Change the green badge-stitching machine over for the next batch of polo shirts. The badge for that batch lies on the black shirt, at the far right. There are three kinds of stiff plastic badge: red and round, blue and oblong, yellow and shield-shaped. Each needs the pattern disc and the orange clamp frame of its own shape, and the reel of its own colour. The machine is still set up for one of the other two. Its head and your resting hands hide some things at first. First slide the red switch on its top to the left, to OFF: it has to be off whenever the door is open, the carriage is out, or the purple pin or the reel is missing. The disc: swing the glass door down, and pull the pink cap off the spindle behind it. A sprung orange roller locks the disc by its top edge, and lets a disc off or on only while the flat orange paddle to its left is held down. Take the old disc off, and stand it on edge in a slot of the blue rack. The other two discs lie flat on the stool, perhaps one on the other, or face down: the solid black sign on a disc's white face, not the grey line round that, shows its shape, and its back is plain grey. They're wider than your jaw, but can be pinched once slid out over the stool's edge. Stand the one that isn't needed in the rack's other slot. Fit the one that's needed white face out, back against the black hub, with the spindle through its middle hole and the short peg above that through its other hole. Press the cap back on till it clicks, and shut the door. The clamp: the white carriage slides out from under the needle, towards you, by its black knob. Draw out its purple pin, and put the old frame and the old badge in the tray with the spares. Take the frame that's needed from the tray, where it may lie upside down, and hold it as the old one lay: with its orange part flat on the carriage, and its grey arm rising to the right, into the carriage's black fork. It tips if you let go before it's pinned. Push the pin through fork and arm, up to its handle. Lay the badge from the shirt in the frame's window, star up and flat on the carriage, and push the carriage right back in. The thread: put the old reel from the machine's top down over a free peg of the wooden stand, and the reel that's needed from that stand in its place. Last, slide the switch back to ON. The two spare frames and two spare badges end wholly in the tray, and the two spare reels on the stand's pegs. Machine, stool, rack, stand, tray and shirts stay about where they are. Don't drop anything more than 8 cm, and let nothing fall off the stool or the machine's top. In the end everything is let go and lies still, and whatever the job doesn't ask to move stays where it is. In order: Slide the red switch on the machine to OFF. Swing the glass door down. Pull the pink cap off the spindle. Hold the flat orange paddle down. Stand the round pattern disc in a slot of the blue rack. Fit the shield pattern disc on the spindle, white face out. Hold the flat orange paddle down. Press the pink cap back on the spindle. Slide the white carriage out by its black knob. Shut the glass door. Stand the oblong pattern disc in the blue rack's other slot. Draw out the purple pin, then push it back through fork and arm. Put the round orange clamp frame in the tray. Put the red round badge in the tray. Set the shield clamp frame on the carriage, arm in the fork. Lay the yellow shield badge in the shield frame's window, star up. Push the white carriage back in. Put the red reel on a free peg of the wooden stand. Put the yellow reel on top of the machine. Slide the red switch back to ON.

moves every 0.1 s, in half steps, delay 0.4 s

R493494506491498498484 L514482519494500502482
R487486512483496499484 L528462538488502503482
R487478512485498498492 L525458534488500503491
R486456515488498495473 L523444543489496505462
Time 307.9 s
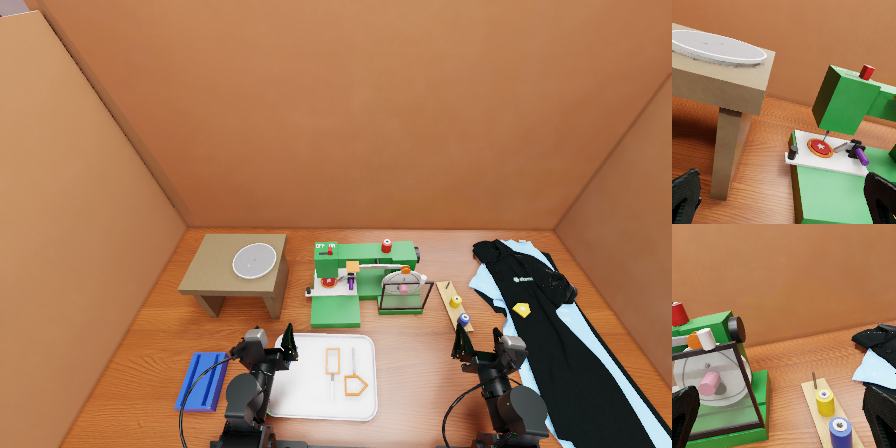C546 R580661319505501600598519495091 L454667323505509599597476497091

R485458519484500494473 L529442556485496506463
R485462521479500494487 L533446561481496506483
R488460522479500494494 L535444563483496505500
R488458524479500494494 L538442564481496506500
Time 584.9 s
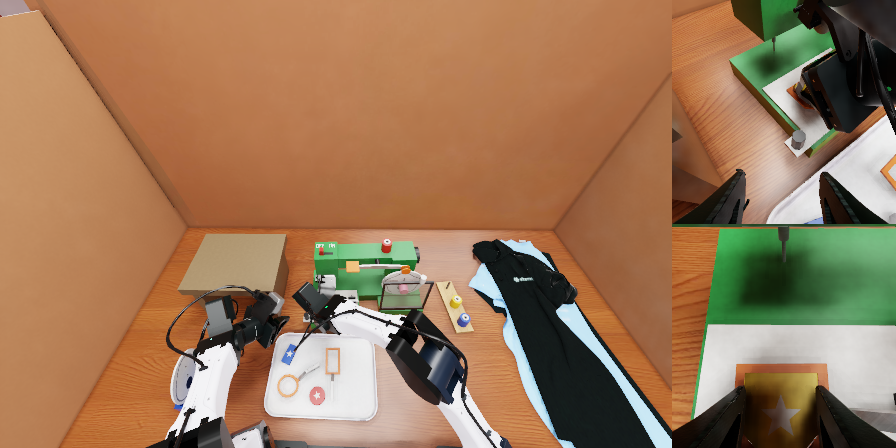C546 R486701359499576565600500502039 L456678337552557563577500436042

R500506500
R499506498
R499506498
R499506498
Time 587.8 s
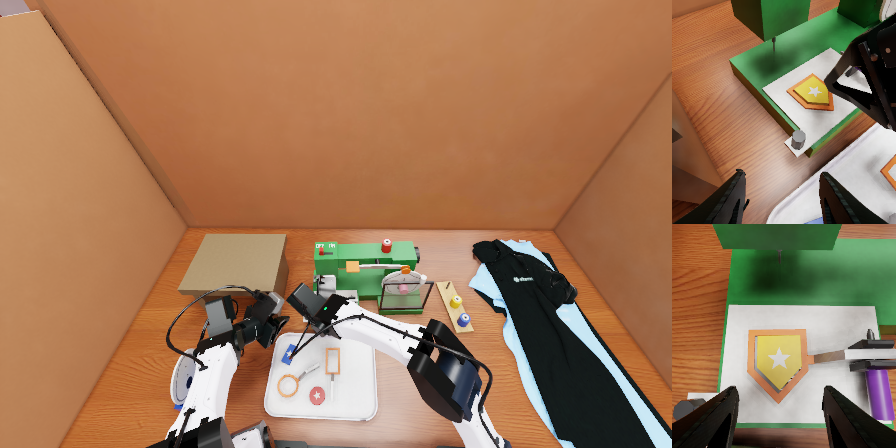C546 R487687349500577563600499502048 L456678337552557563577500436042

R495496504
R497498503
hold
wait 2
R525490501499498498500 L509506502496492501500
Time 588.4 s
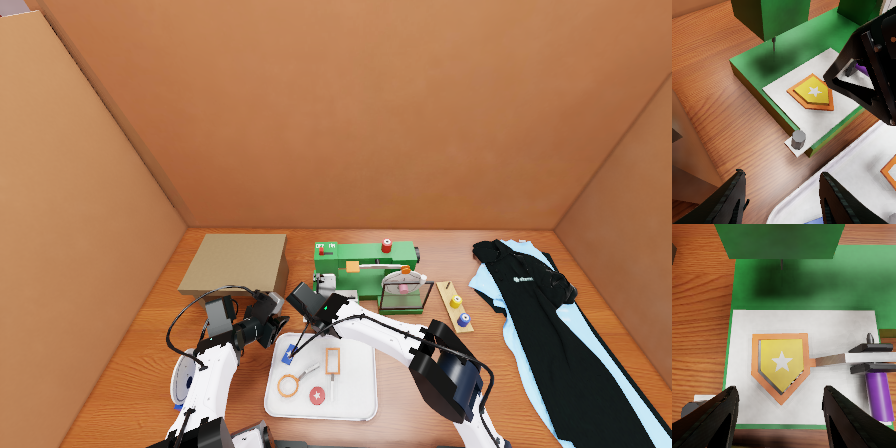C546 R486686349499577564600500502048 L456678337552557563577500436042

R551478504499496498500 L517512501492484500500
R569460494499494496508 L520518498487474500500
R583456490498492494508 L518522497485466498500
R580462487498492492500 L512524499483462499500
R579472485495490491500 L508526500483458499500
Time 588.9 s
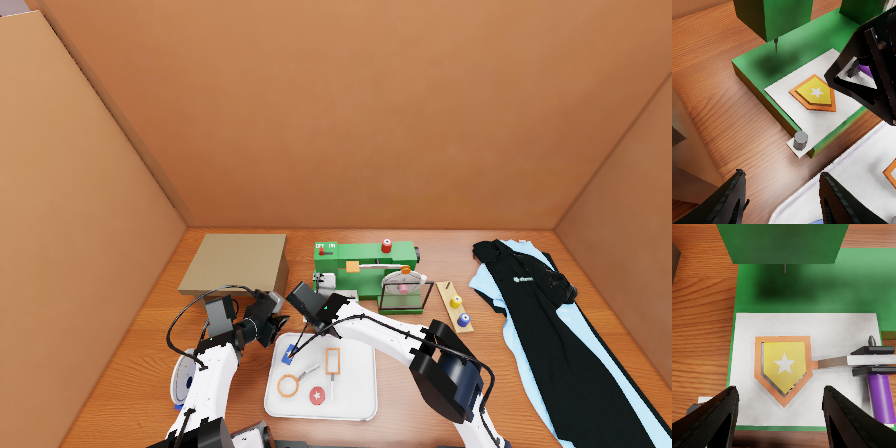C546 R486684350498576565600501502048 L456678338551557564578501437042

R580478487493490492500 L506526500483456499500
R581480491491490490500 L504526501483456499500
R585484498491490490500 L501524502484454501500
R585490506491490490500 L499524502485454500500
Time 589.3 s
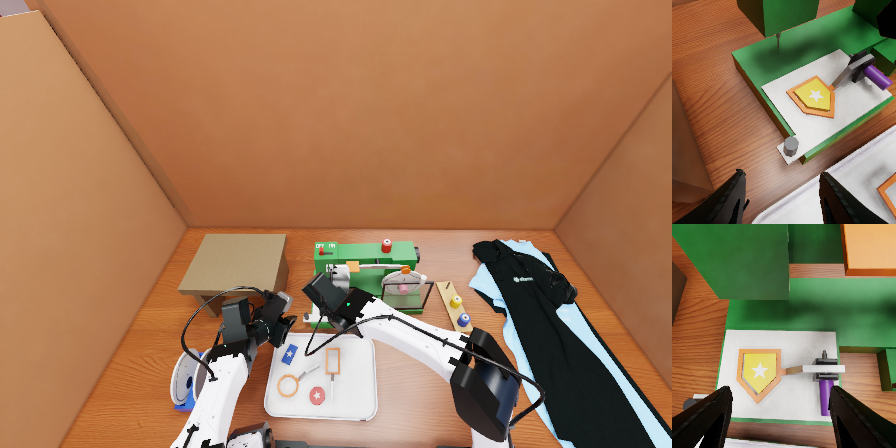C546 R496672349494573568600503505055 L461680337543561567585498447042

R586498508491490490500 L499524502486454502500
R582504516491490490500 L499520502488454501500
R579508521489490491500 L500518506488454501500
R577508527489488491500 L498514509490454501500
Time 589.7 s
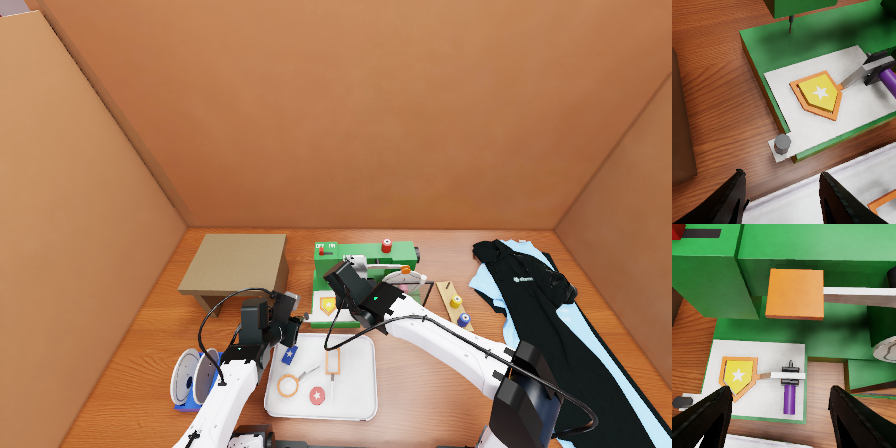C546 R507661350492571570600504508055 L465684337532566568592494461042

R576512532490488493500 L499512511490452503500
R573510535490488495500 L500504515492452502500
R562508534493488496500 L499498517496456501500
R545508541493488498500 L497500524500462500500
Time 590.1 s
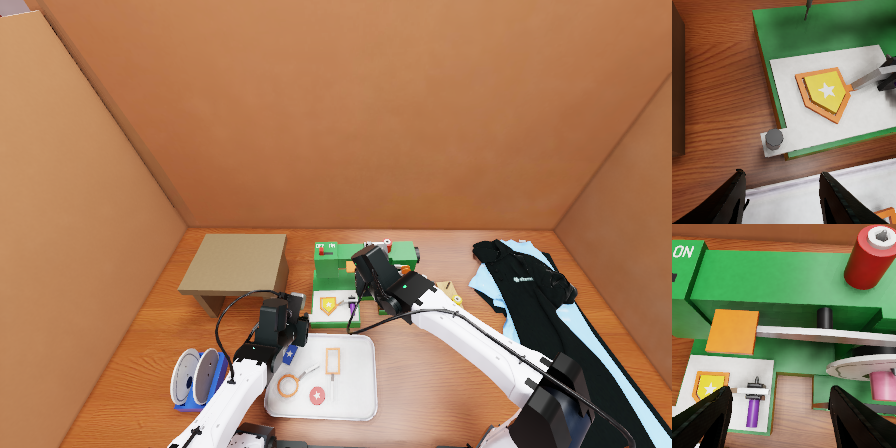C546 R520655355492570571600503509055 L468687337521571567597492478042

R530508552495488497500 L496508530501466502500
R510516564496488499500 L493524542501476502500
R497542568491490496500 L489534553505482503500
R495552545487492498500 L488540551505488503500
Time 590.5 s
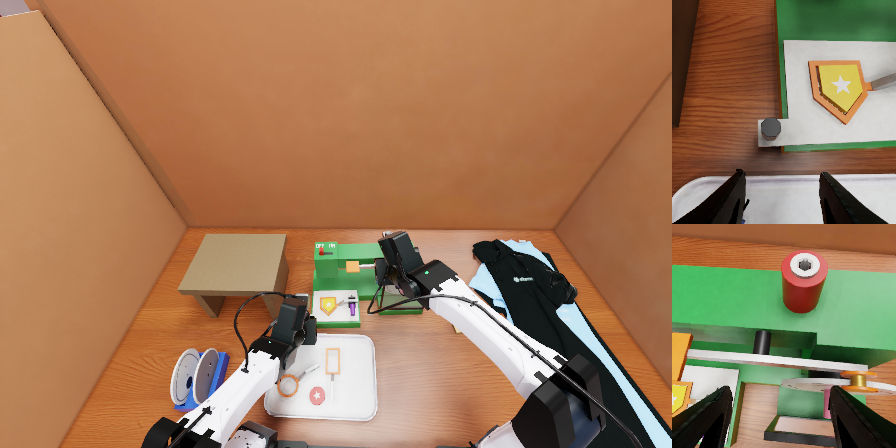C546 R532654361493572569600501510055 L470691337509576564600492496042

R497544524489494497500 L486546546501492504500
R501530512492496500500 L486528531501492504500
R503526510494496500500 L489510518501494504500
R505528509492498500500 L492492517505496503500
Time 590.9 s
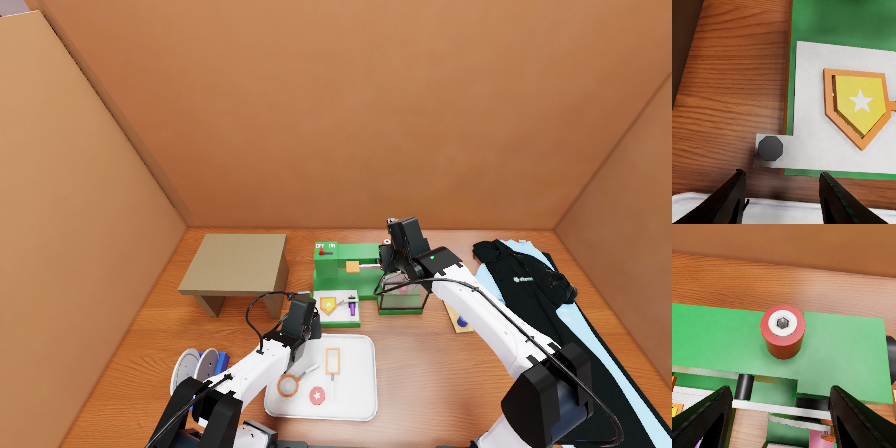C546 R534653371491571570599500513055 L471698343503577564600492505042

R505530509491498498500 L494490514505496503500
R504528507493498498500 L494490514505496503467
R501522502494498500500 L494490514505496503467
R500512500 L495490510502498501485
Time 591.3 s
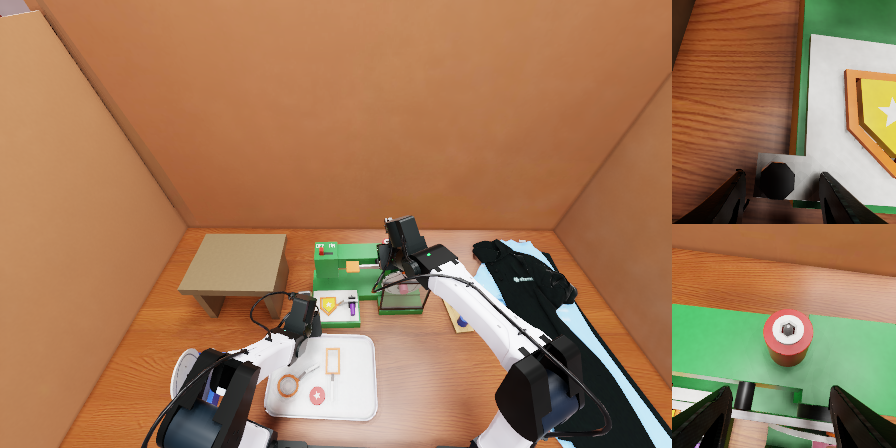C546 R533653371490571569599500514055 L470703345501578563599493507042

R502508499 L500490508502498499490
R501506498 L500492506501494496494
R501504498 L500492506501494496494
R501504498 L500492508501494496494
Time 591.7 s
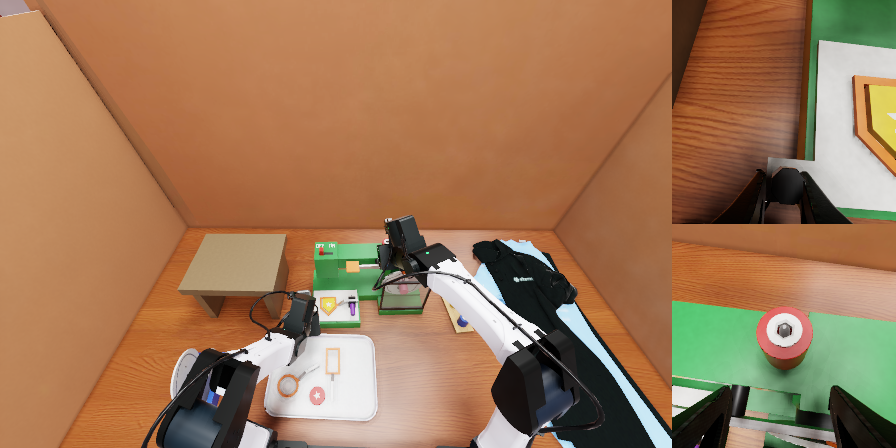C546 R534656373489573568599501515055 L469702346499577564600495507018

R501504498 L500492508503494495490
R501504498 L500492508503494495490
L498492530503494495504
R501504498 L499492552503494495500
R501504498 L498492571503494495490
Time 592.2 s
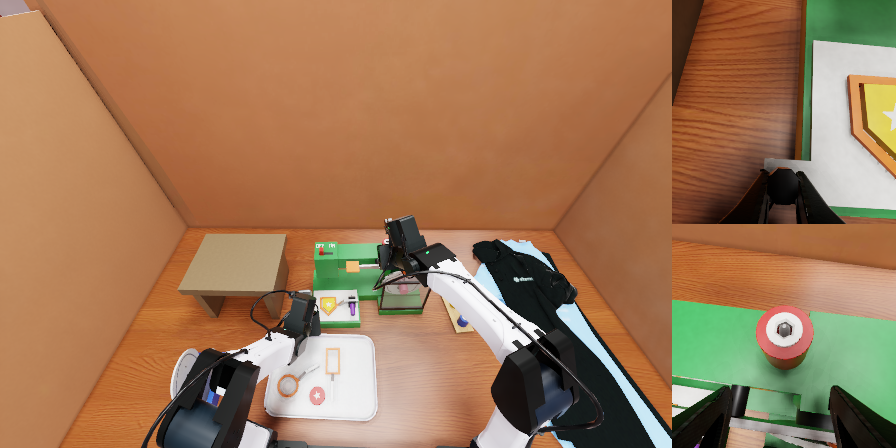C546 R534656373489573567599501515055 L469702346500577563600496505016

L497492576503494495490
L497492553503496495504
L498492549502496493500
L498492549502496493490
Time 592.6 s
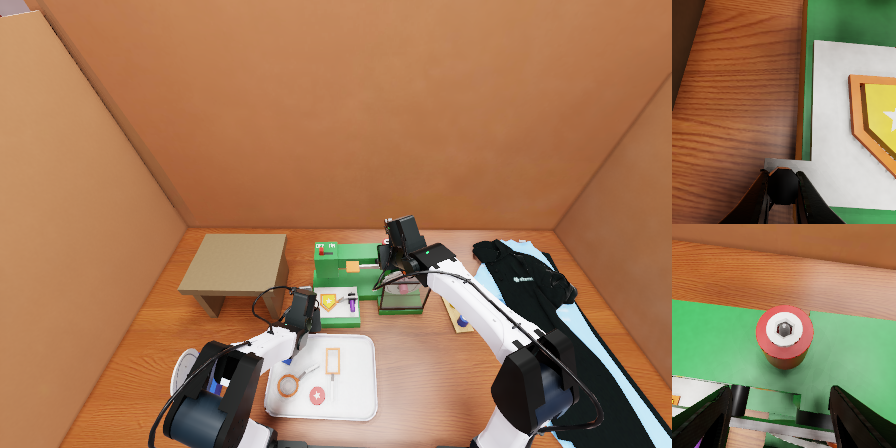C546 R534656373489573567599501515055 L469702350499577563600497506015

L499492552502496493490
L499494538502496493504
L499494532502496493500
L498494530502496493500
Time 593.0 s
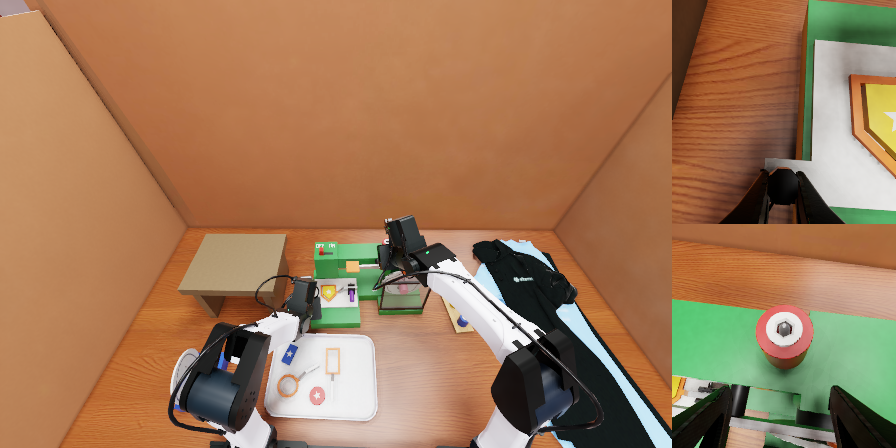C546 R534656373489573567599501515055 L469702359498578563600497506015

L499492532504496493490
L498492530504496493490
L498492528504496493504
L498492530504496493500
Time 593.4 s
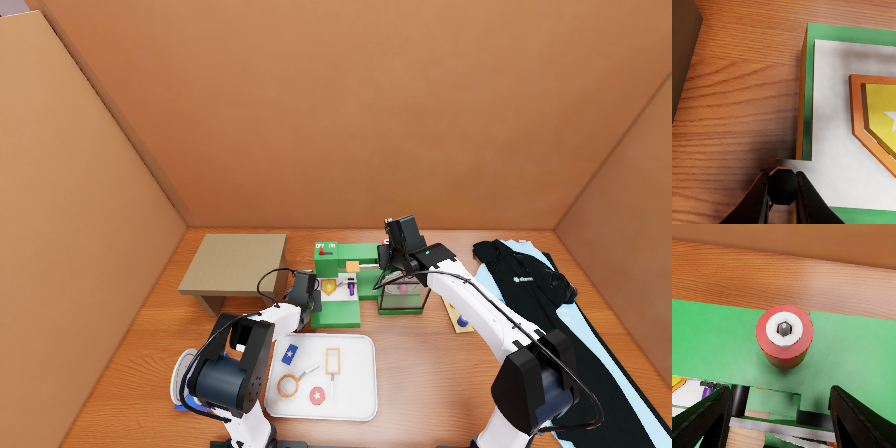C546 R534656373489573567599501515055 L469702364498578563600497506015

L498492530504496493500
L499492523504496493490
L499492517504496493490
L498492515504496493504
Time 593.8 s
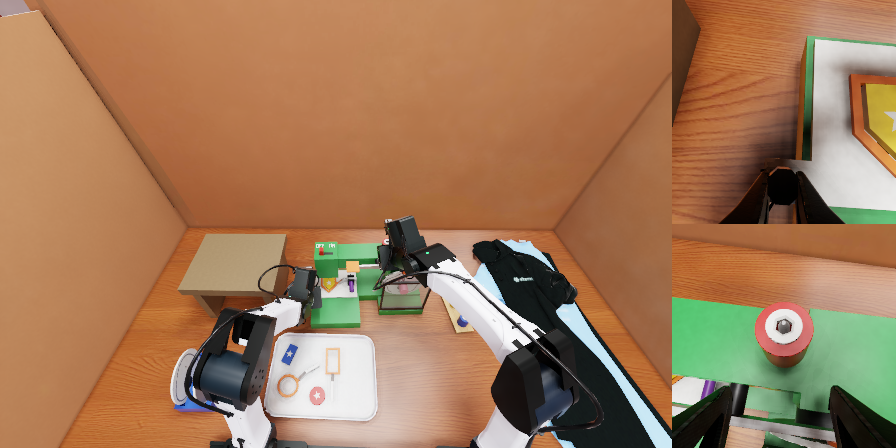C546 R534657373489574567599501515055 L469702367498578563600497506015

L498492515504496493500
L498492515504496493500
L498492515504496493490
L500494513504496493490
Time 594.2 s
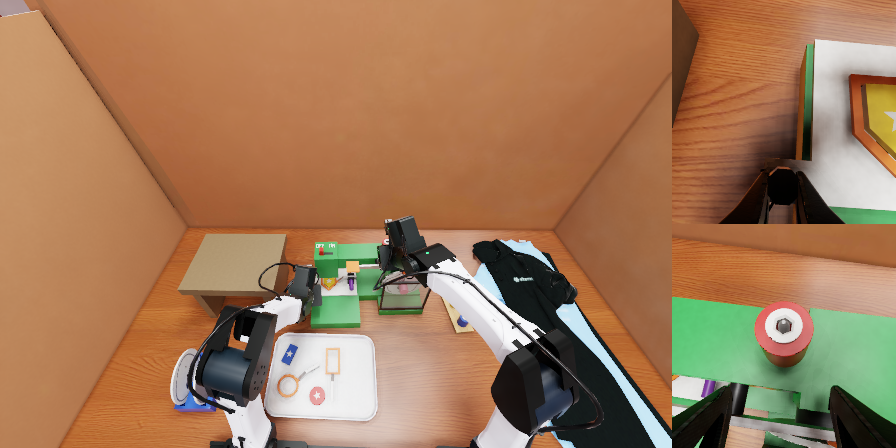C546 R534657373489574567599501515055 L469702368498578563600497506015

L500492513504496493504
L500494513502496493500
L500494513504496493500
L500492515504496493490
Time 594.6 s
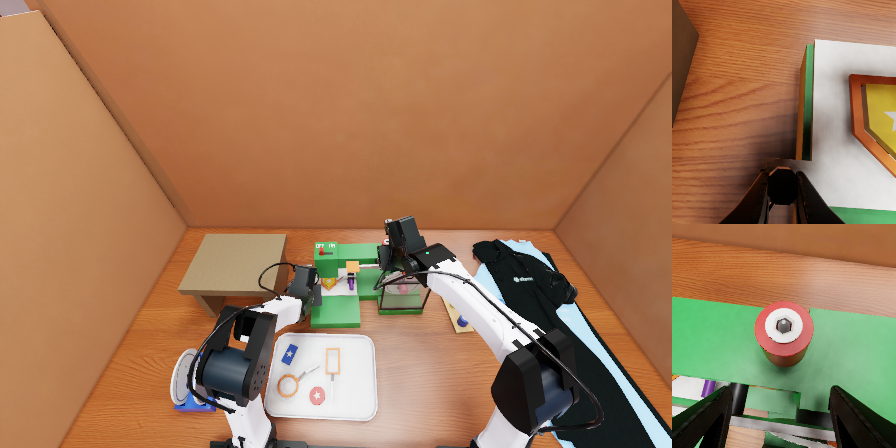C546 R534657372489574567599501515055 L469702368498578563600497506015

L498494513505496494490
L500494513505496494504
R499502517499500498500 L500494513505496494522
R499504534497500497500 L500494513505496494522
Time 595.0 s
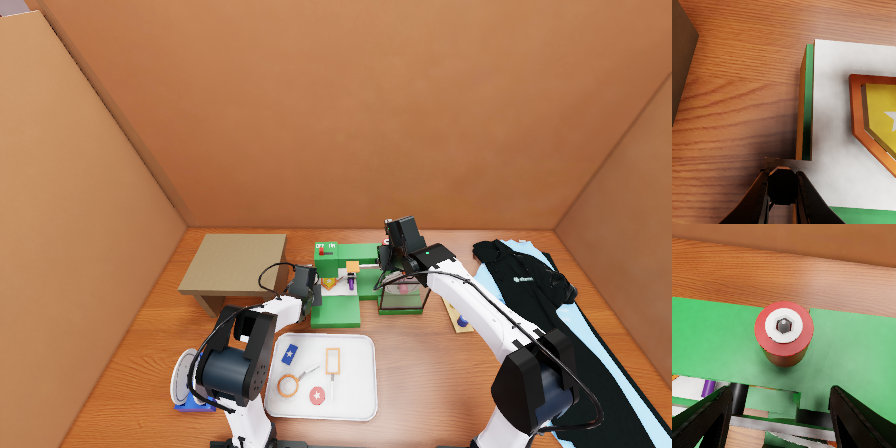C546 R534657372489574567599501515055 L469702368498578563600497506015

R494500556499500498500 L500498506502500499512
R490484572507500502500 L504512491495504506500
R491474555509500504500 L504512457492506509500
R493474533509500504500 L504506428490508509500
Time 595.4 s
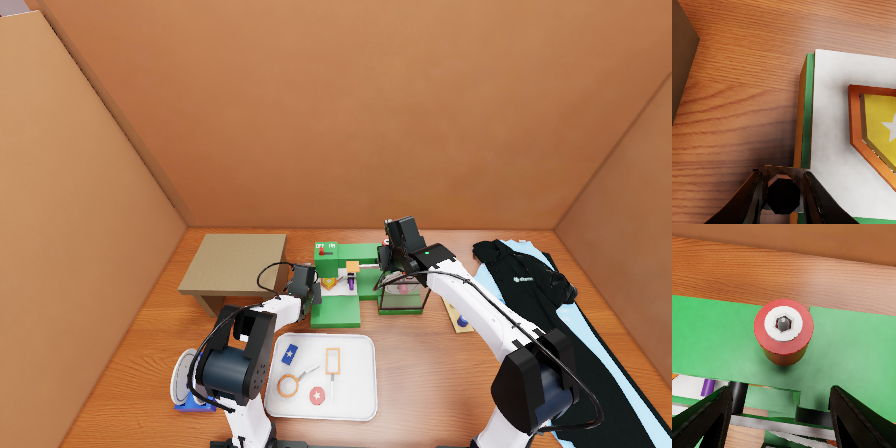C546 R534658373489575566599500515055 L469700371499576565599493509030

R493474519507498504500 L503504418490508507500
R492476517507498502500 L505472419496508507500
R492476517507498502500 L507454423500506506500
R492476517507498502500 L503460441502504506500
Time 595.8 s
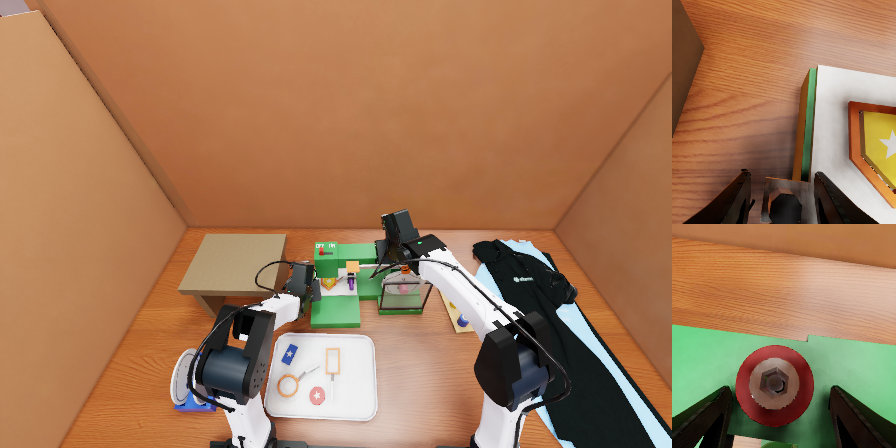C546 R534660380491576565599499514055 L468701370499577564599492511036

R495484512505498503466 L507450467506504505500
R496494507502500501466 L508444479504502505500
R497498505501500502483 L513424486506504505500
R499498502501500502491 L518400503514504504500
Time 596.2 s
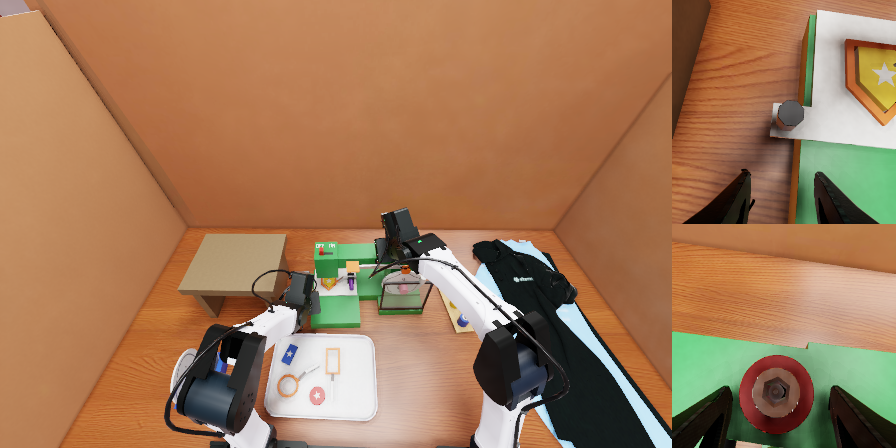C546 R533658381491574566599500515055 L469696358501579562599493508036

R499476502501500502491 L523378501514504504500
R499454504501500502491 L526370488508506506500
R497430505 L531370491504506507500
R498416507 L533374499502506508500
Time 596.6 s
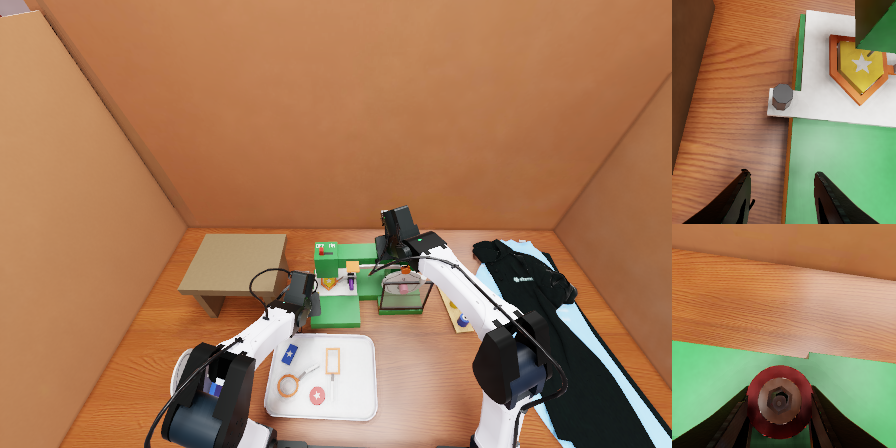C546 R533657382490574567599500515031 L470690354501580560600494507036

R498426507507500502490 L532386501502506508500
R500444506507500502490 L528398502502506508500
R501462504 L521422502500506508500
R521490487 L516432499500504508500
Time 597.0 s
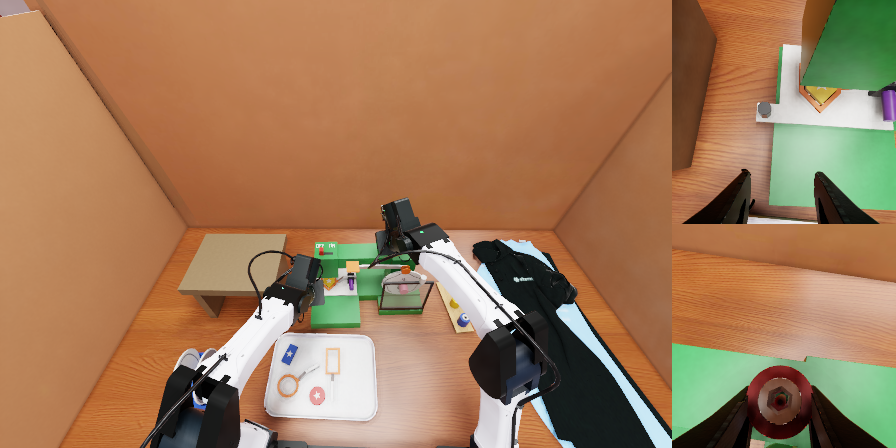C546 R533651382490575565599500515031 L475672353501581558600496504036

R537508479 L513434496500504508500
R561522467496502499490 L510454497500502508500
R576518459 L506476498502502506500
R579502456 L501496498500502506500
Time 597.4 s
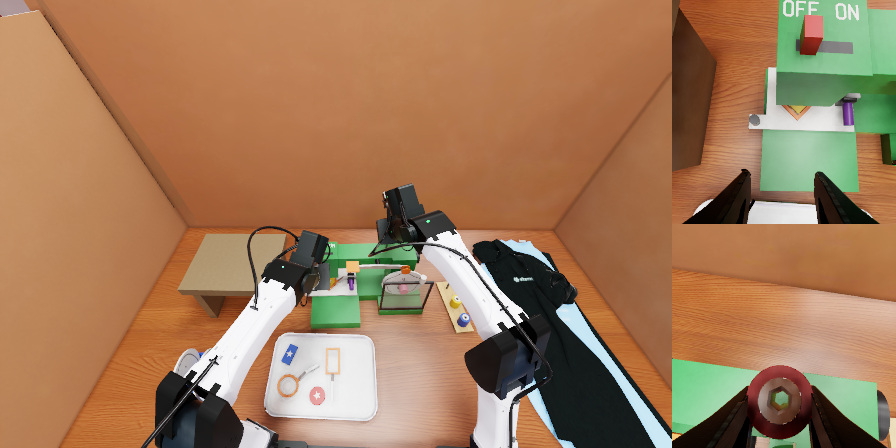C546 R533642383489573568599501515031 L479655354502582557600497501036

R576502455504500501490 L500502494500502506500
R572512454 L500500494500502506500
R570524454 L498500494500502506500
R548518463 L499498496502502506500
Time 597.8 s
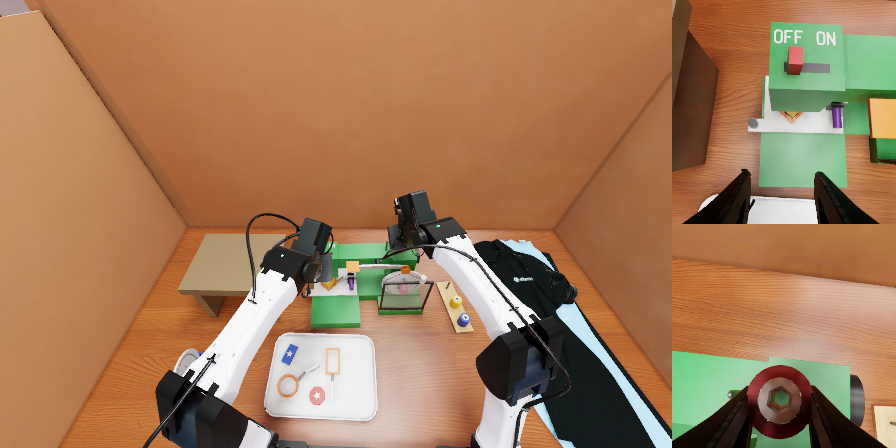C546 R543648382492575566599500512030 L481648354501582557600498501036

R543520462
R545524462
R562532455
R543520462
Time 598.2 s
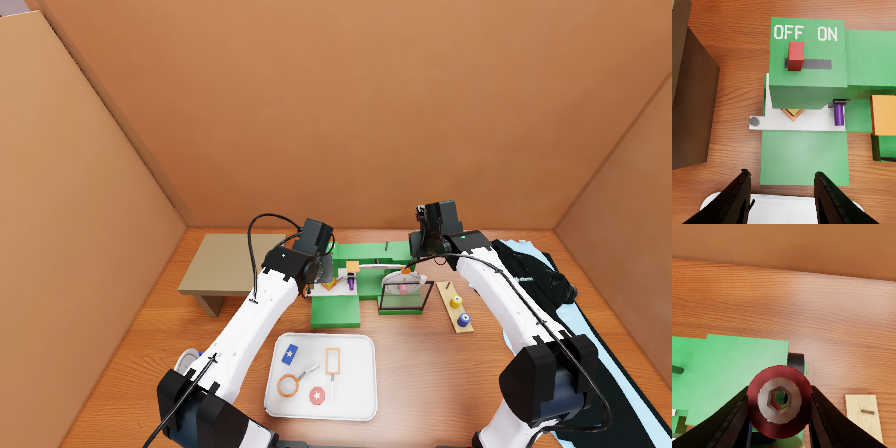C546 R557651378494574567600500510030 L481649354500582557600499501036

R537526462500496500490
R537532462
R552546458
R535532465
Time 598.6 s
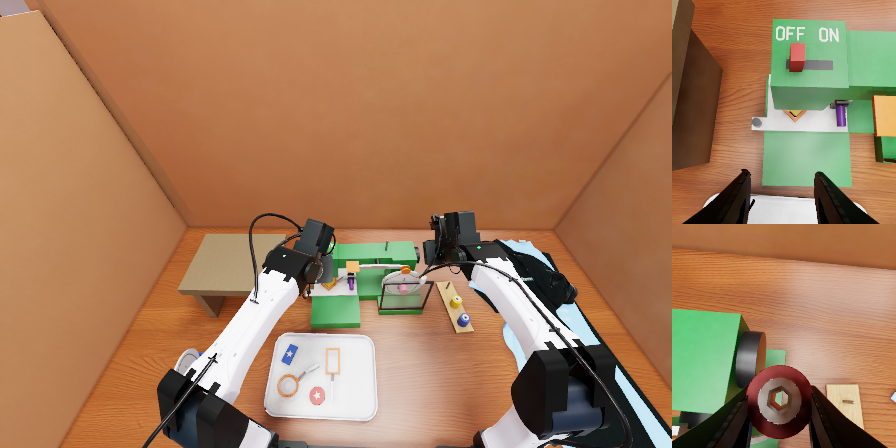C546 R567657375494574567600500509030 L481649354499582557600500501036

R529536464
R529540464502494501490
R541556457
R525540464
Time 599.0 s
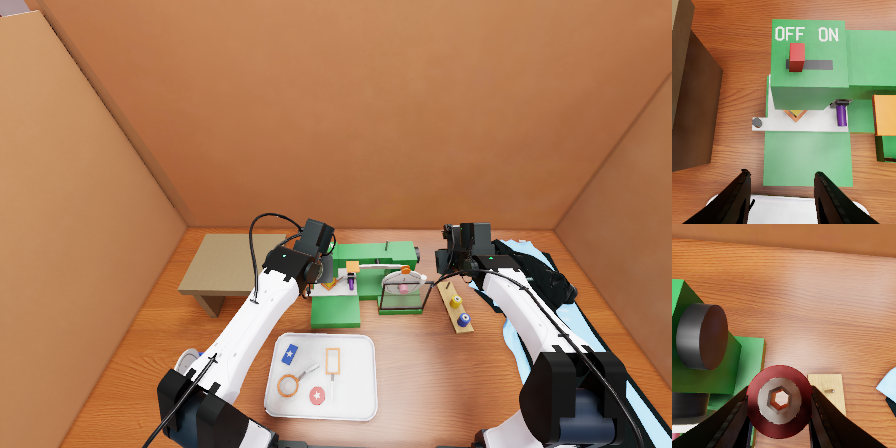C546 R575663372494574567600500509030 L481649354499582557600501500036

R515542466
R511542472501494502490
R507540469
R507542469494496502490 L499504498
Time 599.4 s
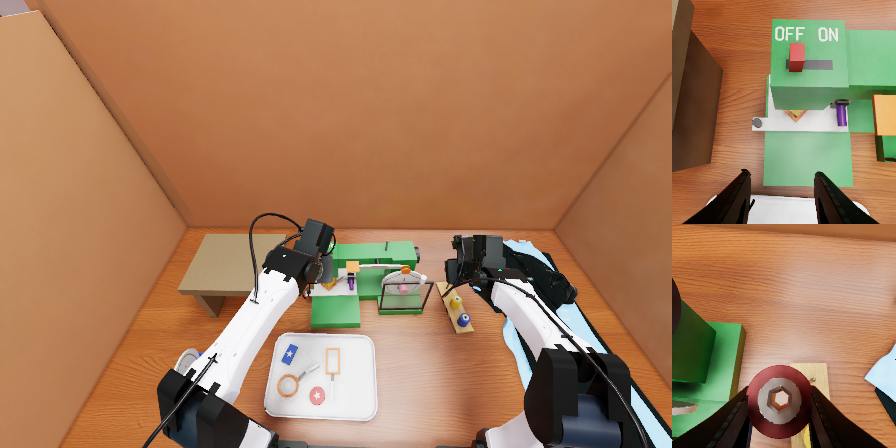C546 R583672369495574567600500508030 L481649354499582557600501500036

R505540474 L499504498
R507546473494498502490
R505548474492498502490
R499540475493498504490
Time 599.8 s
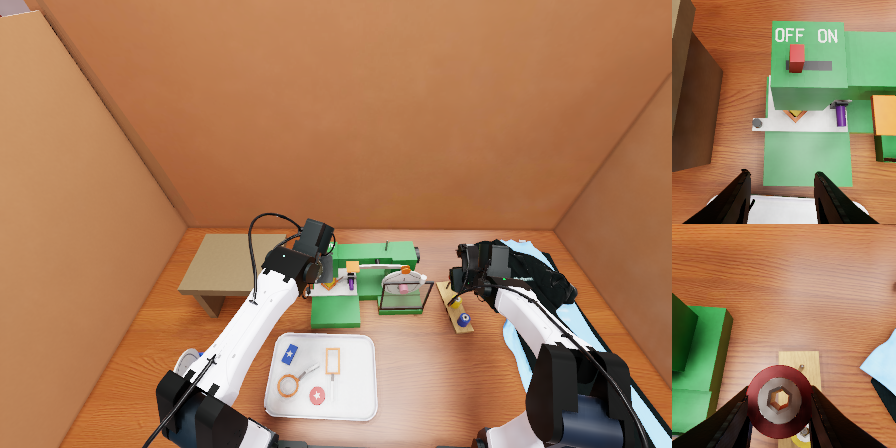C546 R586677367494574567600500509030 L480648353499582558600501500036

R500538479495498504490
R501534483
R503536482496498501490
R503538482
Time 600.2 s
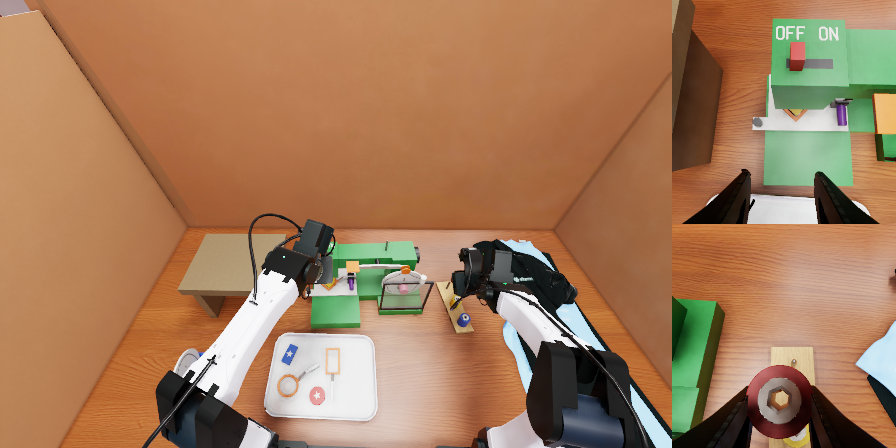C546 R589680366494574567600499509030 L480649353499582557600501500036

R505538482497498503490
R503536482
R498532478495496504490
R491528478495496504490
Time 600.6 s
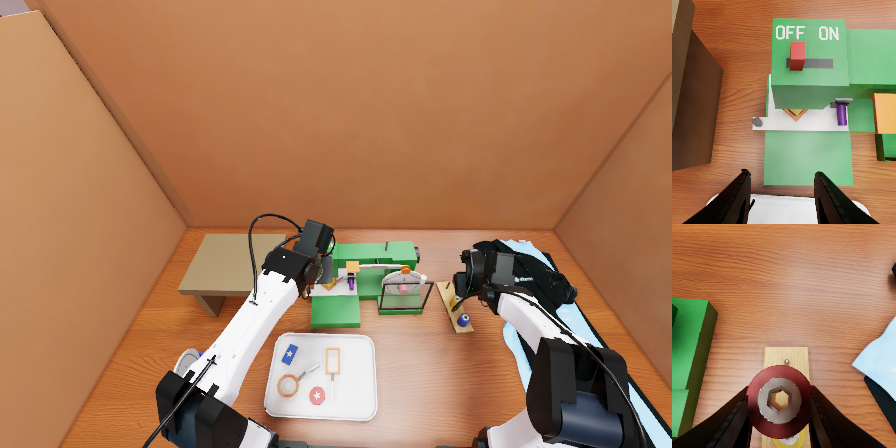C546 R591682367495573568600499509030 L480649353499582557600501500036

R490524480494496502490
R490524480494498502490
R490524480495498504490
R490522480495498504490
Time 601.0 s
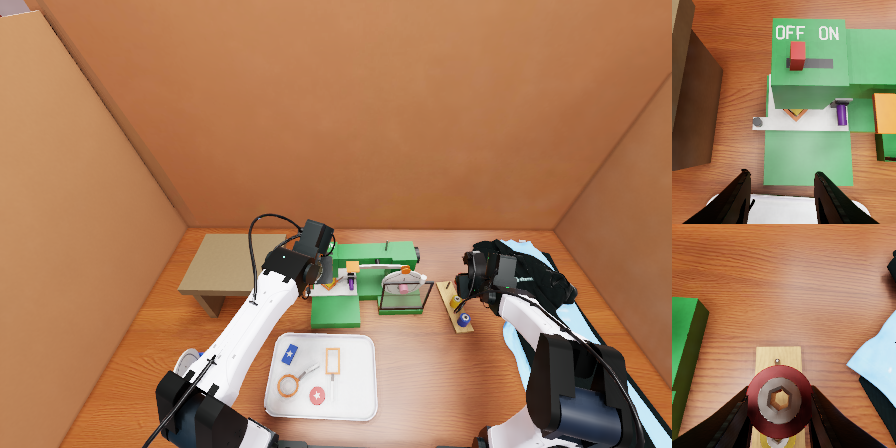C546 R593684367495572569600499509030 L480649353499582557600501500036

R491516484
R495504491
R497500497
R498496499
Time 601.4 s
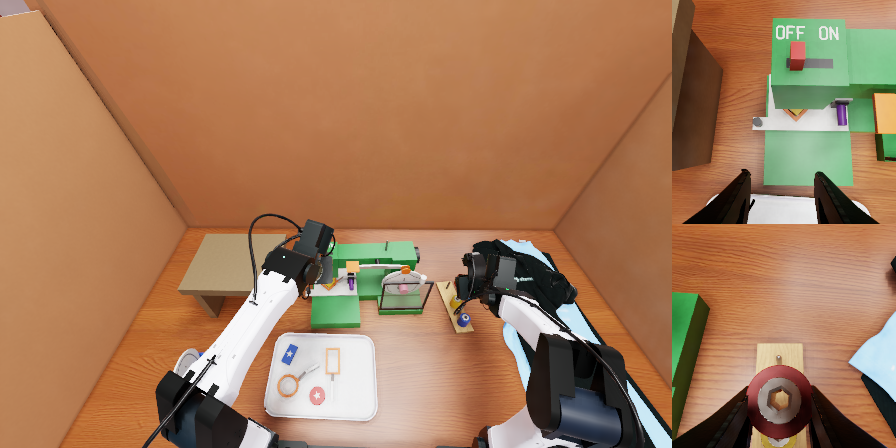C546 R592685366494573568600499509030 L480649353499582557600501500036

R500494500
R500494500
R500494500
R500494500
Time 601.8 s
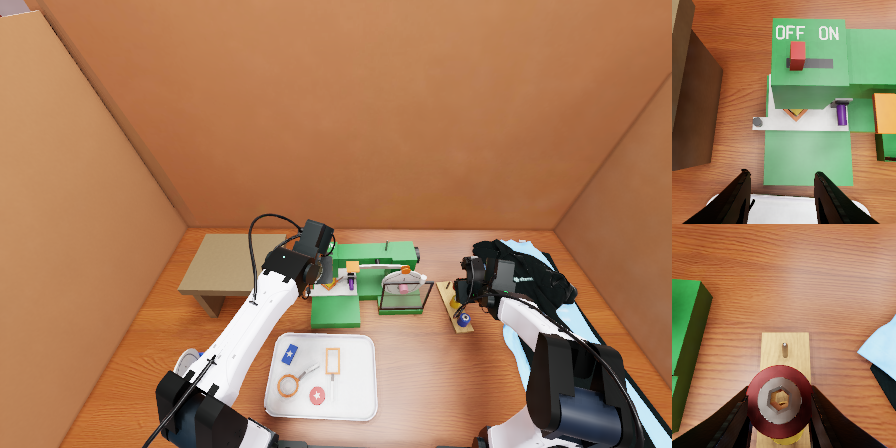C546 R591688364493574567599501510030 L480649353499582557600501500036

R500494500
R501492502
R501492502
R501494502
R501496502
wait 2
R498488530504500499490
R494476558508500498490
R494474566510500497490
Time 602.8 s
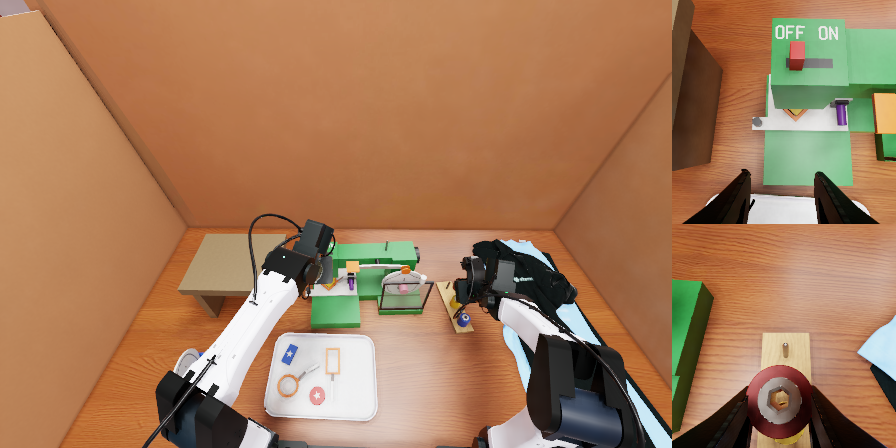C546 R591687364493574567599501510030 L480649353499582557600501500036

R494488573505500496490
R492506565
R492512552
R493524533
R493534519494504502490
R494532516494504502490
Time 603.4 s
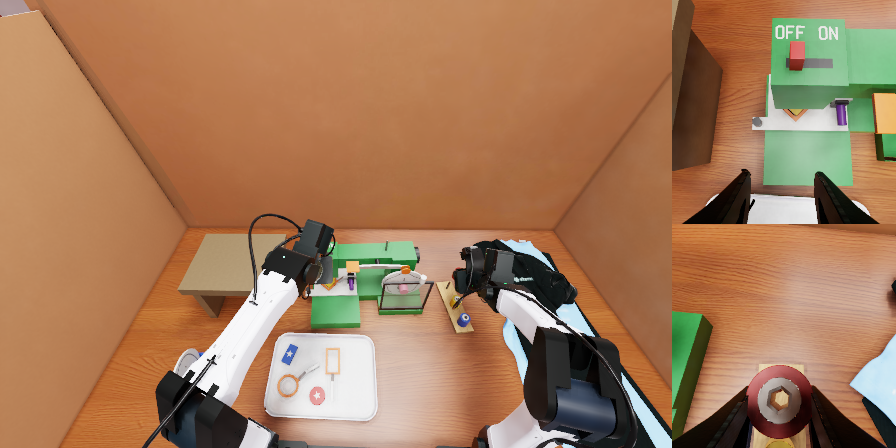C546 R592682372493570571599499511030 L480649353499582557600501500036

R495536510494502502490
R494536508494502502490
R494542502492502500490
R495548497490502501490
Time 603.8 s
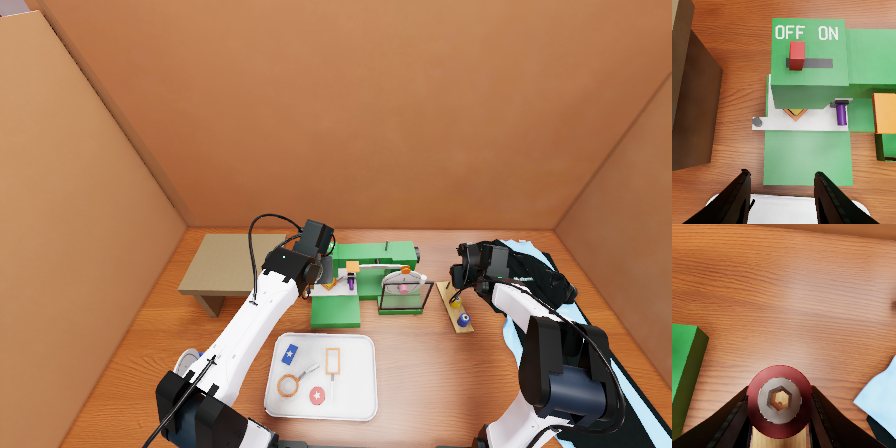C546 R591685376493570571599499511030 L480649353499582557600501500036

R496552493490504501490
R495556491488504501490
R497560488486504502490
R495552491488502501490
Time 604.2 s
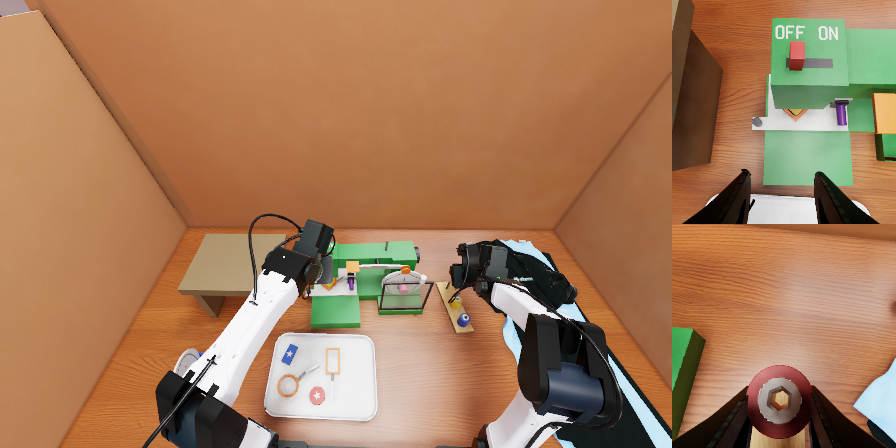C546 R592685377493569572599498511030 L480649353499582557600501500036

R496546493488502501490
R496540495490502501490
R496540495490504501490
R498540494490504501490
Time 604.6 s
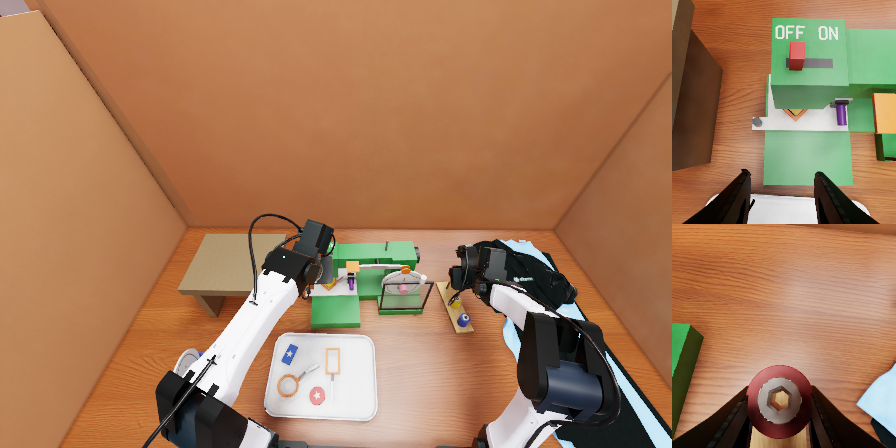C546 R592687377493570571599499511030 L480649353499582557600501500036

R496540495490504501490
R496534495492502500490
R495518497
R496506499
hold
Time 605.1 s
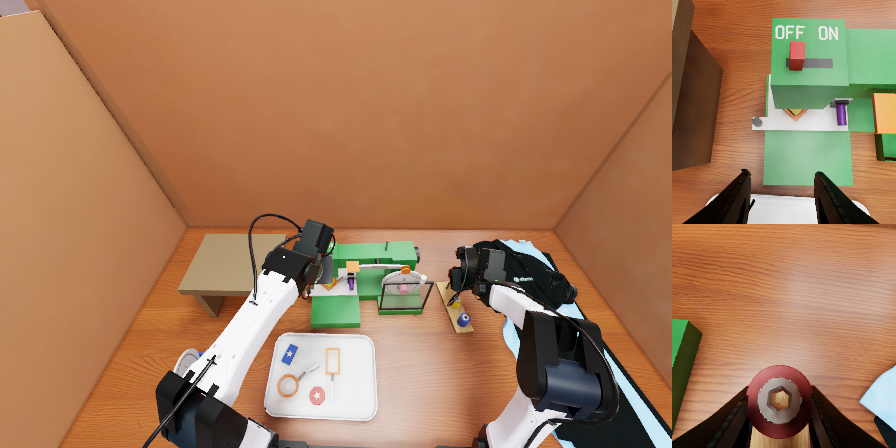C546 R592689376493571570599499510030 L480649353499582557600501500036

hold
hold
hold
R498508501498500501490
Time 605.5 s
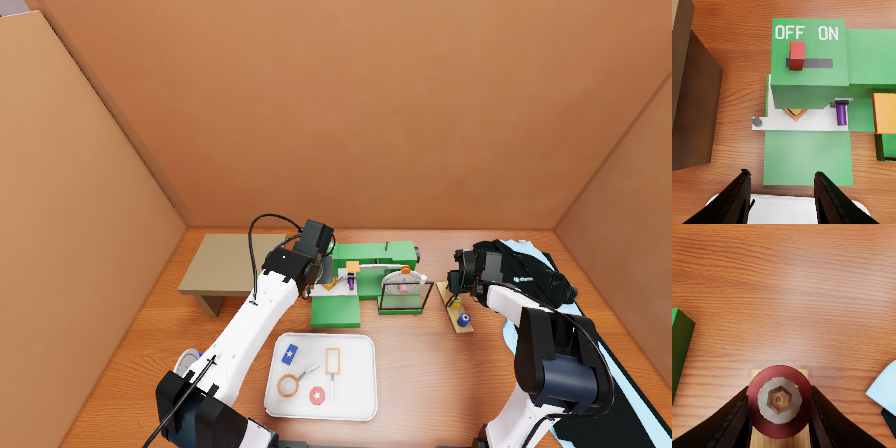C546 R591692376494573568600499509030 L480649353499582557600501500036

R499514498496500501490
R499520498
R499522498494500502490
R499516498
R500508500
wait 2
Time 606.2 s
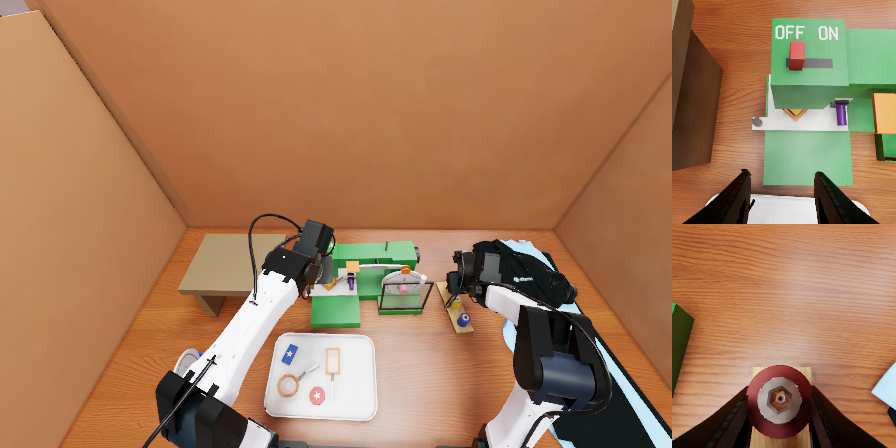C546 R591695375494574567600500509031 L480649353499582557600501500036

R501512502
R501522502500500500490
R500530500
R499522498
R499518498501500502490
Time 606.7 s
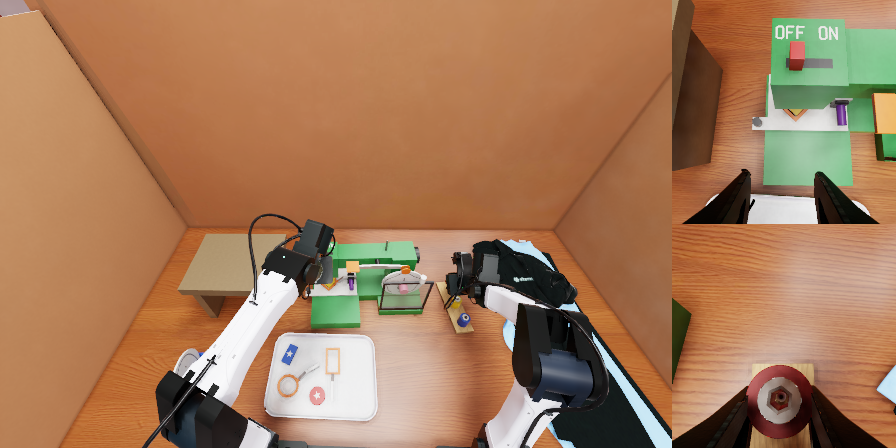C546 R591696375493575566600500509031 L480649353499582557600501500036

R500514500
R499520498
R499522498
R499520498500498500490
